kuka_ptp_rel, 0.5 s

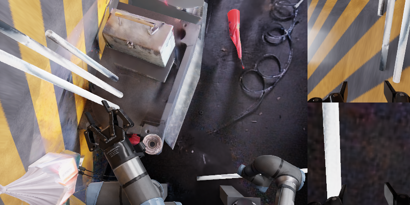R joints -119 -227 -58 17 90 -127, 208 -512 93, 5 -1 -100, 99 14 4, 58. L joints -87 -66 -85 -31 118 167, 408 268 1718, 85 53 -3, -52 83 -20, 57. Camera 298 4 2526, 16 13 -98, 3 -99 -13

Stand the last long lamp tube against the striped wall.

R: PTP_REL {A1 -0.75, A2 -1.83, A3 0.73, A4 0.20, A5 0.02, A6 0.07}
L: GRIP(57.6)
